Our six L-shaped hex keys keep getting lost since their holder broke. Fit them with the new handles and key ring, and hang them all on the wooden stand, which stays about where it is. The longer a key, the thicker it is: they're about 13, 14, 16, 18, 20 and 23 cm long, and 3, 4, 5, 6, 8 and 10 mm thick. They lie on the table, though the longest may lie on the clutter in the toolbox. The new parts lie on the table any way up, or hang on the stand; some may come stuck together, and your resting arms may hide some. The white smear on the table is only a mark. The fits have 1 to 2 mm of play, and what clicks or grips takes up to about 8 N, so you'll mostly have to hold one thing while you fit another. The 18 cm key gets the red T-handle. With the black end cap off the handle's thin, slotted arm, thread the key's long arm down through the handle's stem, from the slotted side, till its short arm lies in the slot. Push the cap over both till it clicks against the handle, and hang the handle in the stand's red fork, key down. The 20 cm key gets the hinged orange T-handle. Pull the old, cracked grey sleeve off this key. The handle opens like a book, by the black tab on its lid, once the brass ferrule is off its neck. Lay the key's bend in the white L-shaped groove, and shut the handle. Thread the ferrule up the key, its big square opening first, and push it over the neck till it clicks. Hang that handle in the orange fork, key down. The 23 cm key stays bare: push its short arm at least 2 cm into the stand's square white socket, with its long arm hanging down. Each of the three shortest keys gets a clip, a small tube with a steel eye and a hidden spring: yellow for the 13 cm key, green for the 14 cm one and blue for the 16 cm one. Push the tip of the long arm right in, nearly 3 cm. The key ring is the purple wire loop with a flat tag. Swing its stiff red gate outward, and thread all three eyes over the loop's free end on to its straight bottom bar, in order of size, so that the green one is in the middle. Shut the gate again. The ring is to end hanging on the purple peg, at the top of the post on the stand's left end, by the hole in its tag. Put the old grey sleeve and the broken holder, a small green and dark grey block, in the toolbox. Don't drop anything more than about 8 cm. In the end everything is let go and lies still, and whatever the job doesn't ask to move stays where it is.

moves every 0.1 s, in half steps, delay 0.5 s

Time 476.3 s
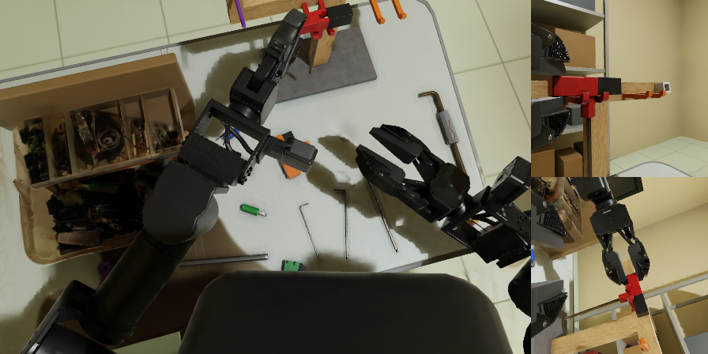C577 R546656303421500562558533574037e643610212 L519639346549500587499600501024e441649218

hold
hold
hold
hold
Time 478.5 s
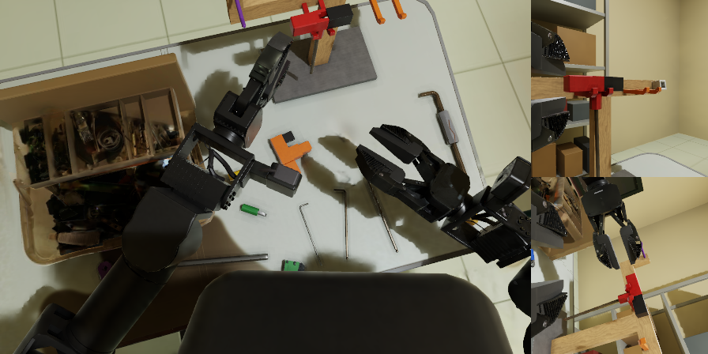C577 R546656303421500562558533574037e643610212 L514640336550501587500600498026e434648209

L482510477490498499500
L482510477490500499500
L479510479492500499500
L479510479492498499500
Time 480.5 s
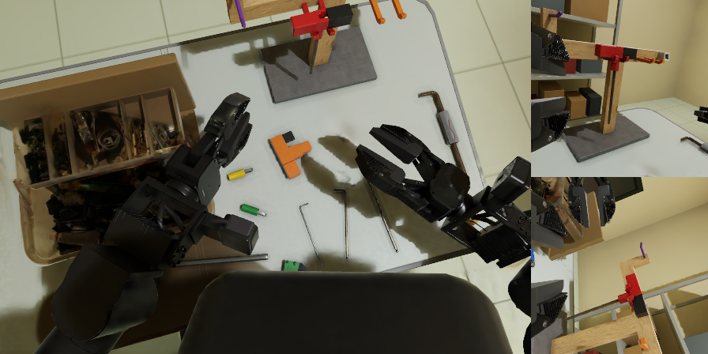C577 R546656303421500562558533574037e643610212 L498650314549526583502595469026e419638189

L483510480491500501500
L484508478492500499500
L482508477492500499500
L482510477489500501500
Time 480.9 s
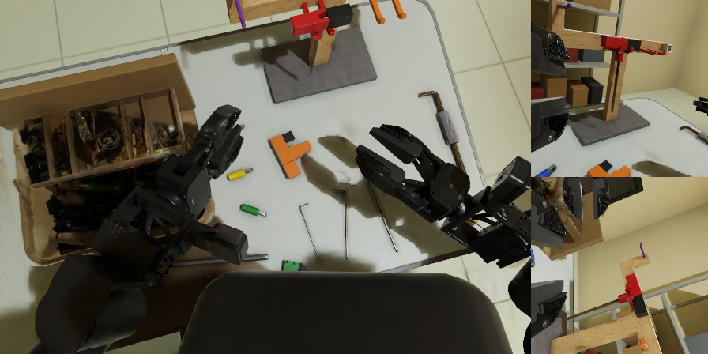C577 R546656303421500562558533574037e643610212 L494652309548532581502593462026e416635185

L482510477489498501500
L482508477491498501500
L483510476491500501500
L480510477489500501500
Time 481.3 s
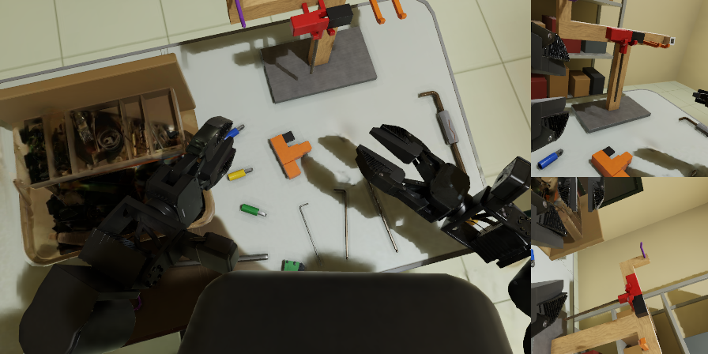C577 R546656303421500562558533574037e643610212 L491654305548537580502590457026e413631182

L481508479491500501500
L483508480491500503500
L482510477491500503500
L482510477491498501500
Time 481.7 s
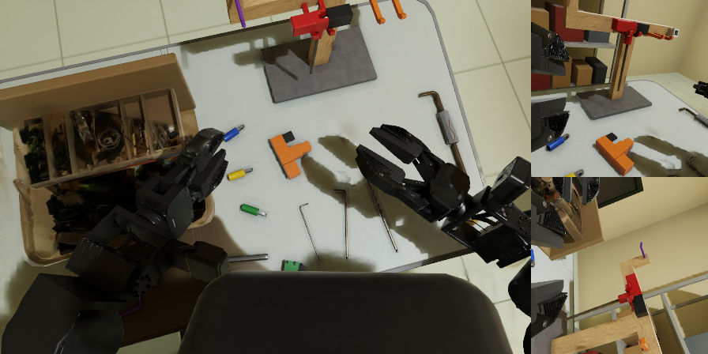C577 R546656303421500562558533574037e643610212 L488656300548542577502587451026e410626179

L482510477491498501500e493478483
L483508476489500501500
L483508476489500501500
L483510476491500503500
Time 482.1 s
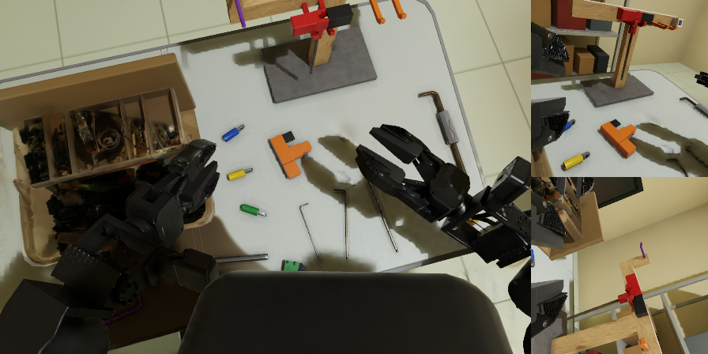C577 R546656303421500562558533574037e643610212 L484657296547548574501584445026e407621177

L484510478491500501500
L484510478491500501500
L484510476491500501500e500484481
L485510474491500501500e505488478
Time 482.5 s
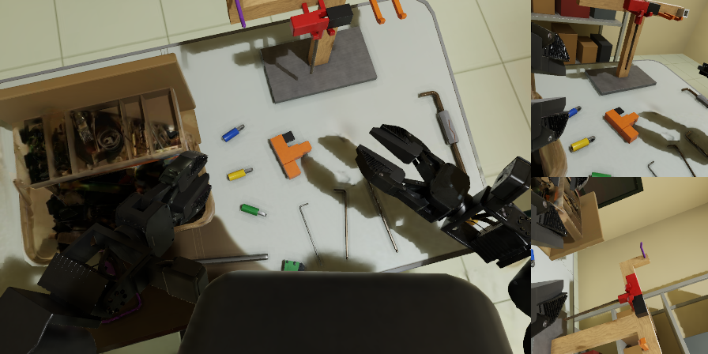C577 R546656303421500562558533574037e643610212 L481659291546553571501580440026e405616174

L484510476491498501500
L484510476489498501500
L486510477489500501500
L484510476491500501500
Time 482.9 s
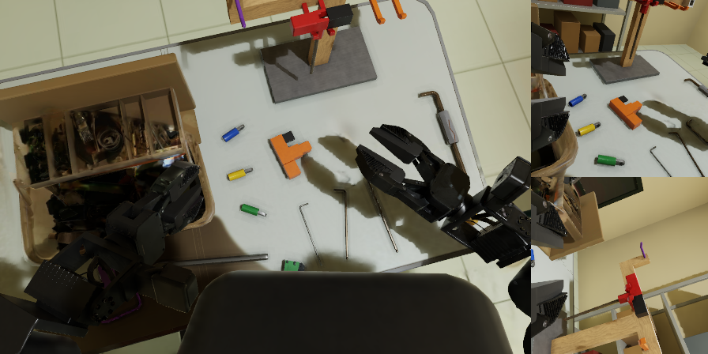C577 R546656303421500562558533574037e643610212 L477661287546558568500576435026e403611172

L486508479491500501500
L488510477489498501500
L488510477492498499500e516502476
L489512475492498499500e517502472
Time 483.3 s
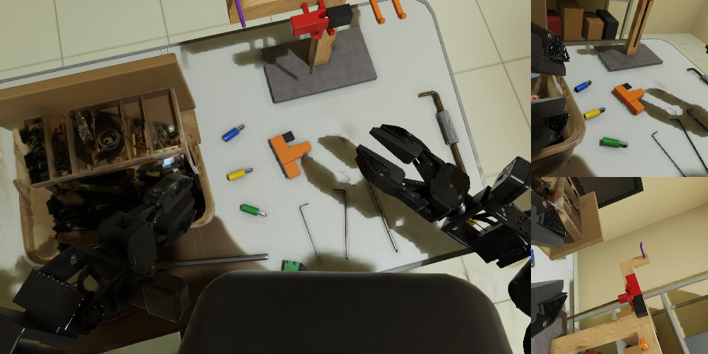C577 R546656303421500562558533574037e643610212 L474664282545563564500571430026e403608168

L484514476489498501500
L486512477489498501500
L488512477492498499500
L489512475492498499500
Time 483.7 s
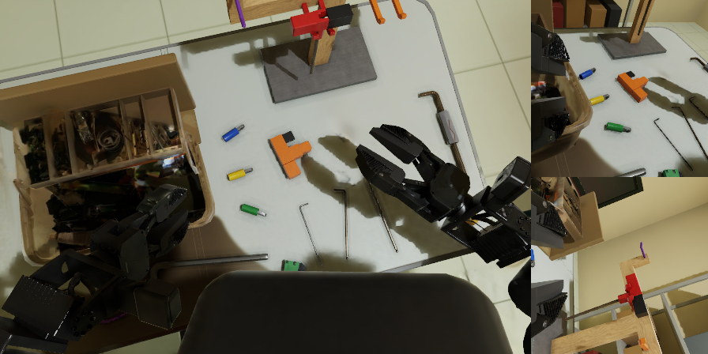C577 R546656303421500562558533574037e643610212 L472666277544567560499567426026e405606164

L488512477489498501500
L490512478489498501500
L492514479492498499500e514502481
L491516476490496499500e517502480
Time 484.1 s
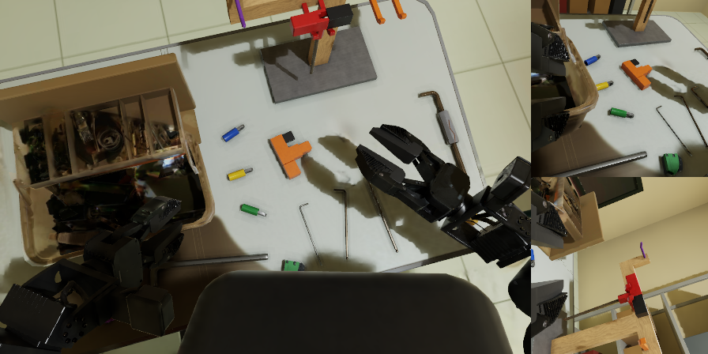C577 R546656303421500562558533574037e643610212 L469668272543571556500562421026e407606160

L489516475490496499500
L491514476490496499500
L491516474490498499500
L491516476489498501500
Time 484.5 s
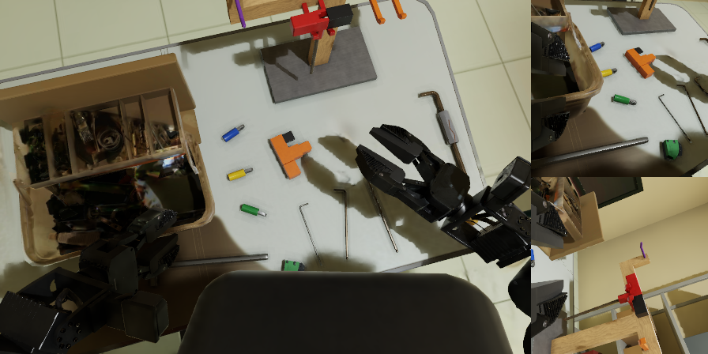C577 R546656303421500562558533574037e643610212 L467671268542575551501556417026e409605157

L492514479491498501500
L496514480492496499500
L498518479489496501500
L498522479487496500500
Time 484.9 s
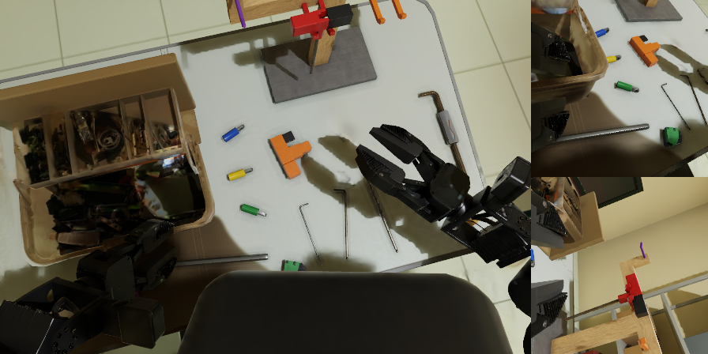C577 R546656303421500562558533574037e643610212 L465674263542578547503550414026e411605154

L503520478487498500500e504508499
L501520477487498500500e507510498
L500520479489496501500
L500516485491496501500
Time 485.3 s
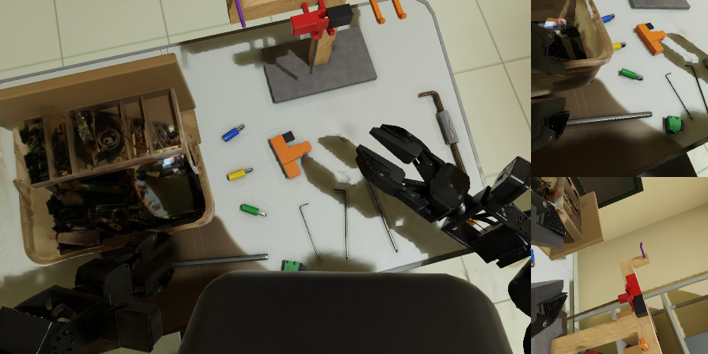C577 R546656303421500562558533574037e643610212 L464678258541581542505544411026e412604152

L509516492491498501500
L516520497491498503500
L520522496488498505500
L523522495488498505500
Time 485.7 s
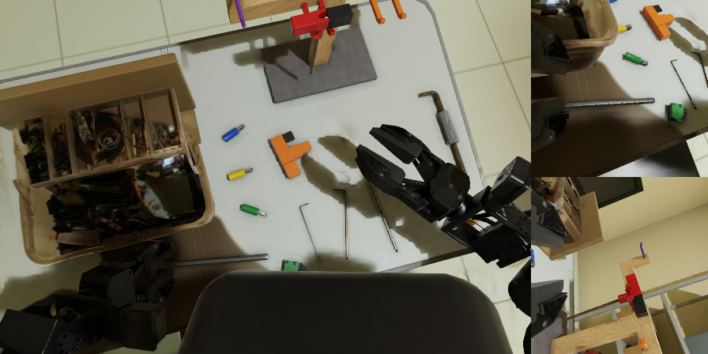C577 R546656303421500562558533574037e643610212 L464682254539585536506536407026e412605153

L521520498490500505500
L520516498490500505500
L518512502492500504500e509542526
L519510506495500503500e515544519
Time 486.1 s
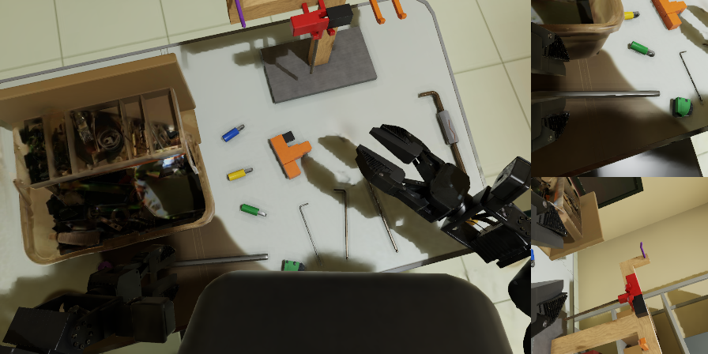C577 R546656303421500562558533574037e643610212 L465686252536588531509530405026e410607157

L518510508495498503500
L517508507
L515508507497500503500
L511508504495500503500
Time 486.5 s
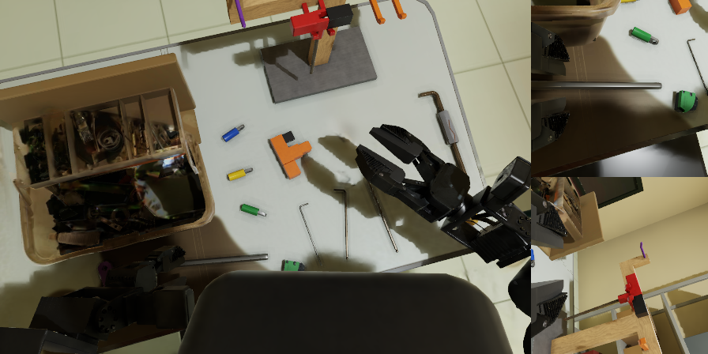C577 R546656303421500562558533574037e643610212 L468690251532592524509522403026e408613165

L513506506497498501500
L511506506497498501500
L510506503496500501500
L509504505497500503500
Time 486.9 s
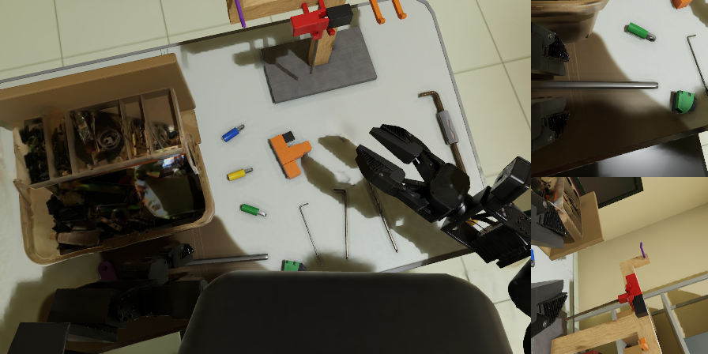C577 R546656303421500562558533574037e643610212 L471692252530593521509519402026e410620168

L507504504e522526505
L511506504497500501500e520524502
L508506502
L507504504497498501500
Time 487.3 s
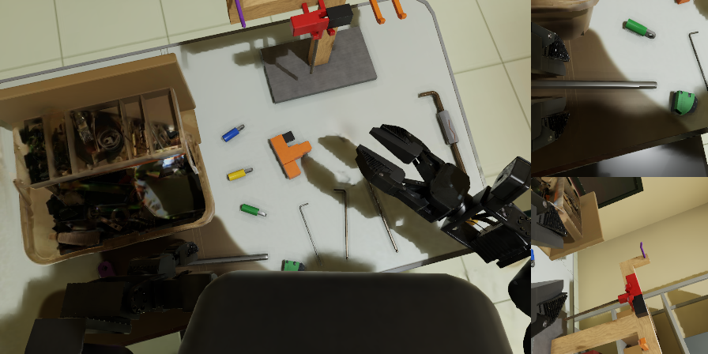C577 R546656303421500562558533574037e643610212 L473694252529594519509517402026e413625171

L508506502
L510506503497500501500
L508506502495500503500
L507504504
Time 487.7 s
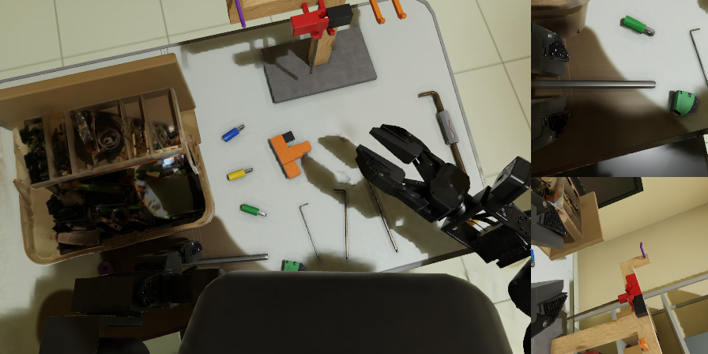C577 R546656303421500562558533574037e643610212 L475695253527595517509515402026e416629172

L505502504
hold
hold
hold
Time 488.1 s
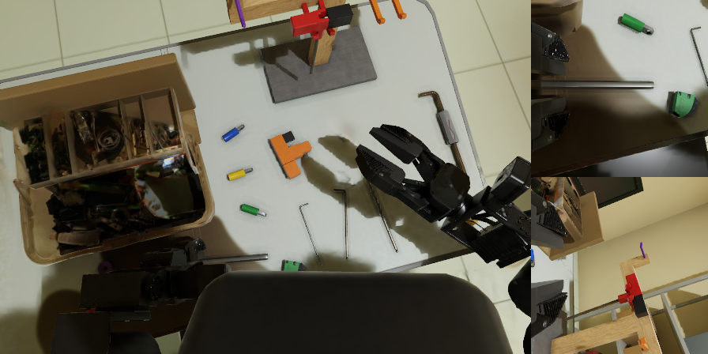C577 R546656303421500562558533574037e643610212 L476696253526596515509513401026e418632174

L501502503
L503506503
L503508503
L503508503
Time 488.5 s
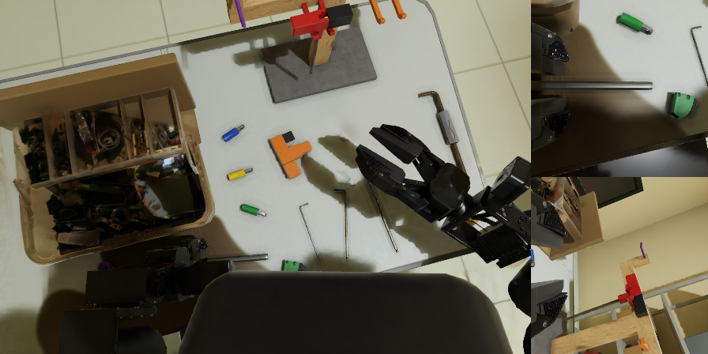C577 R546656303421500562558533574037e643610212 L477697254525596514509512401026e419634176

L501508503
L501508503
L502508501
L502508501
L502508501
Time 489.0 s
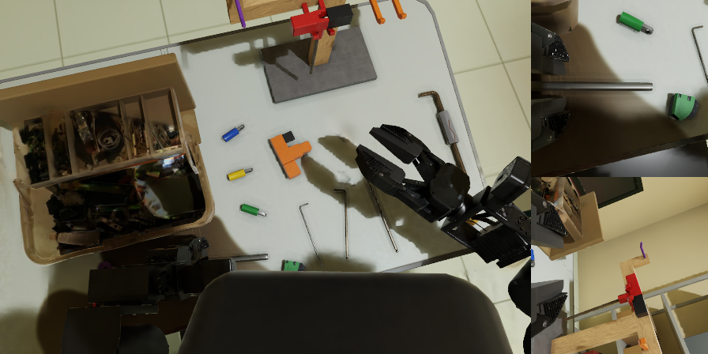C577 R546656303421500562558533574037e643610212 L477698254525596514509512401026e420634176

L503508499
L503506499
L503508499
L503508499
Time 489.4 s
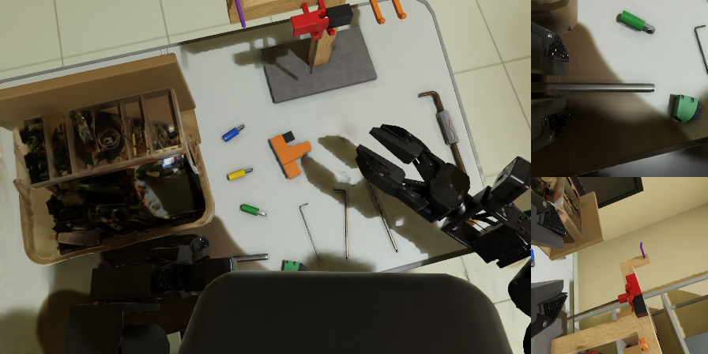C577 R546656303421500562558533574037e643610212 L477699255525596515509513401026e420635176

L503508497
L503508497
L503508497
L500500500
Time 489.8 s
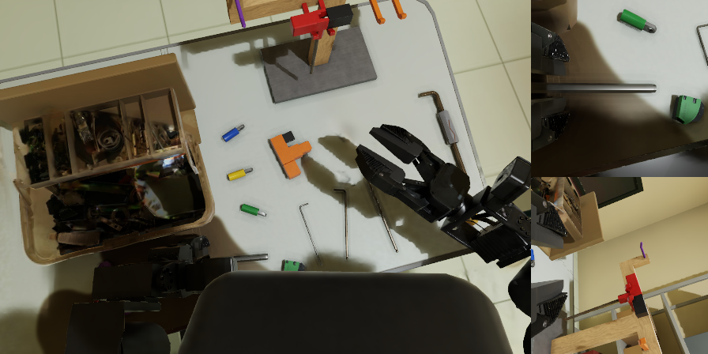C577 R546656303421500562558533574037e643610212 L477701255525596515509513401026e420635176

L500500500500500500500
hold
hold
L501500498500500500475
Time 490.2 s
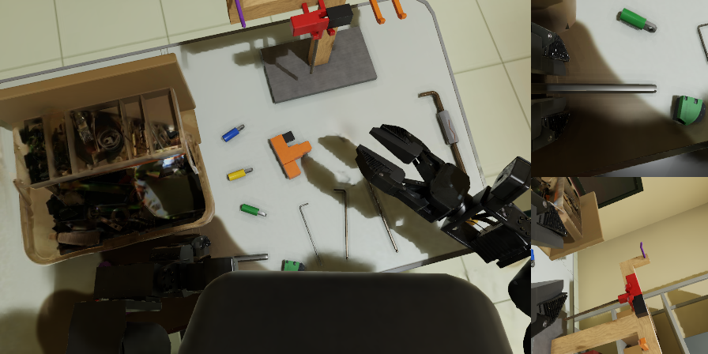C577 R546656303421500562558533574037e643610212 L477702256525596515509513401026e420635176

L501500498500500500475
L500502500500500500483
L498502499500500500488
L498502499500500500487
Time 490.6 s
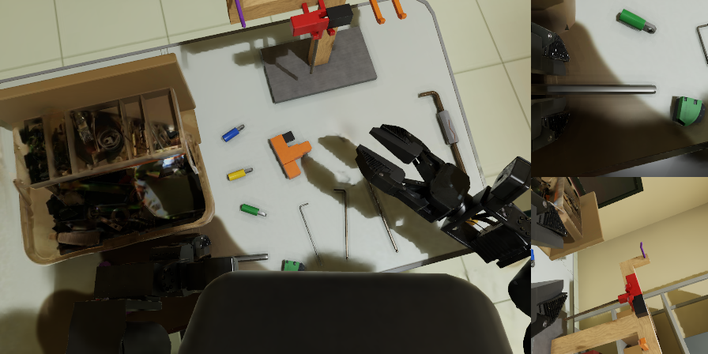C577 R546656303421500562558533574037e643610212 L477702256525596515509513401026e421635176

L498502499500500500487
hold
hold
hold
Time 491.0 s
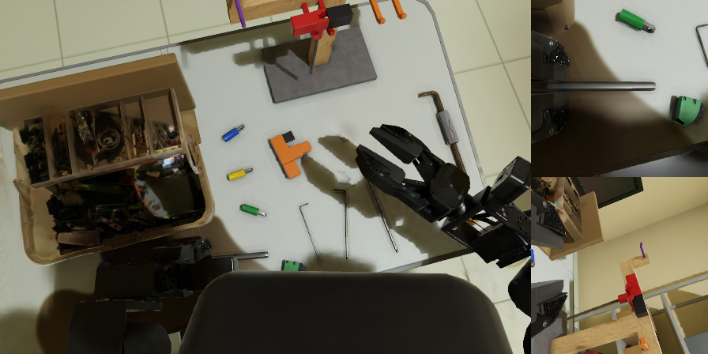C577 R546656303421500562558533574037e644610212 L477701256525596515509513401014e421635176

hold
R498502499494496500500 L498490499
R496504501490492499500 L499478497
R492502499488490498500 L499468502
R492504499488490498500 L501466504501502498490
R492502498490490499500 L501470504
R496502499492492499500 L501470504499504497490
R496502499492492498500 L501468503499506496490
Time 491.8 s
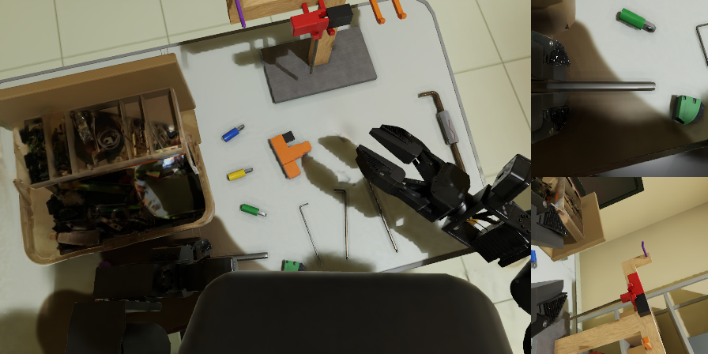C577 R546656303420502560557535574037e644609214 L477701255525596515509513401014e420635176

R494504498492492498500 L501464504499506496490
R494502498492492499500 L499464502497506495490
R496502499492492499500 L501466504497506495490
R496502501492492499500 L499466504499506496490
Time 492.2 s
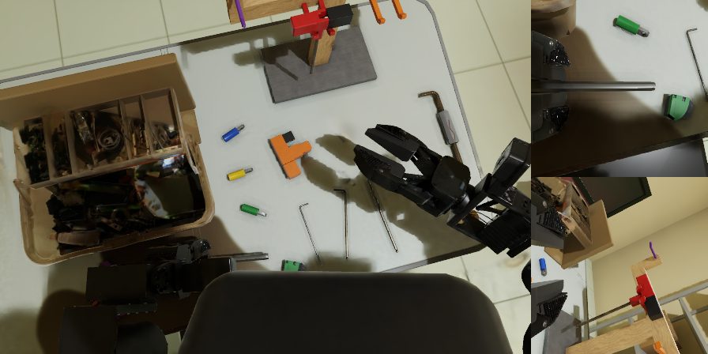C577 R545657303417507555553541575037e647604219 L478695255526596513508512401014e419634177

R496502501494494498500 L501470504499506496490
R494502498494494498500 L501470503499506496490
R494502498492494499500 L501468503500508494490
R494502498492492499500 L501466503498510493490e474482521
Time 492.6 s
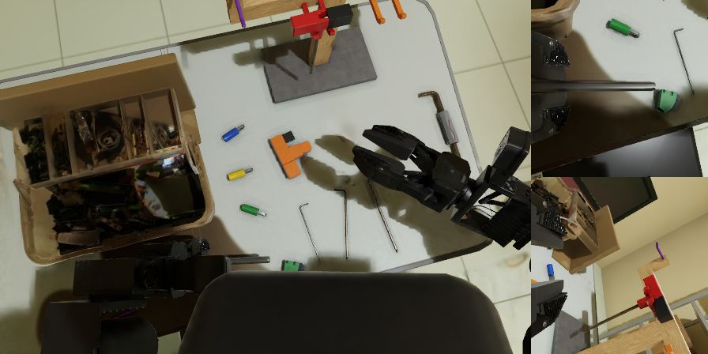C577 R544658303414511550549545575037e648600224 L478689254530595510505509400014e417633179

R496502499492492499500 L499466504497508495490e473480527
R496502501492494498500 L500464506499508496490
R497504501492494498500 L503466503499510496490
R496502499492494499500 L501470504499508496490
